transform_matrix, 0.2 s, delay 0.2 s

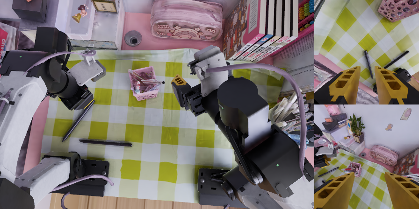R 238 -73 273, 75 44 -50, 51 -86 1, 62. L 210 212 112, 5 -13 -99, -67 -74 7, 29. Camera 49 -8 801, 21 2 -98, 7 -100 0
right matrix: 0.422 0.512 0.748 0.238 0.266 -0.859 0.437 -0.073 0.866 0.015 -0.499 0.273; gripper: 0.062
left matrix: 0.738 -0.674 0.047 0.210 -0.664 -0.736 -0.135 0.212 0.125 0.068 -0.990 0.112; gripper: 0.029

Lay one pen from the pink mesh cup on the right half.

right matrix: 0.242 0.595 0.766 0.226 0.273 -0.800 0.535 -0.020 0.931 0.080 -0.356 0.260; gripper: 0.061
left matrix: 0.573 -0.799 0.183 0.215 -0.742 -0.601 -0.299 0.209 0.349 0.036 -0.937 0.178; gripper: 0.030
